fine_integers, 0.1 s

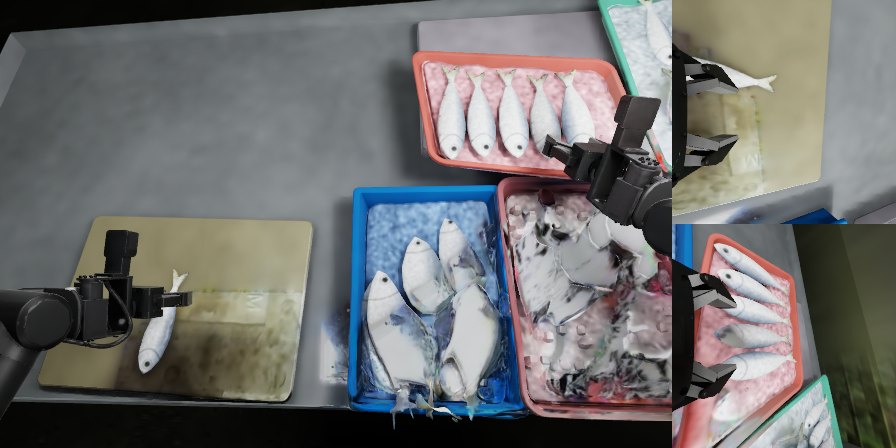R 675 -324 201, 82 13 -56, 2 -98 -20, 77. L 393 441 111, 36 -21 -91, -9 -98 19, 58. Camera 149 6 959, 43 12 -90, 5 -99 -11
67515,-32441,20122,-26158,1131,-13662,7744,39310,44072,11134,28883,-767,5447,5764

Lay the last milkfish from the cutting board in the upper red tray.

67513,-32430,20127,-26151,1116,-13667,7782,37790,45687,12316,29029,-804,6318,7958
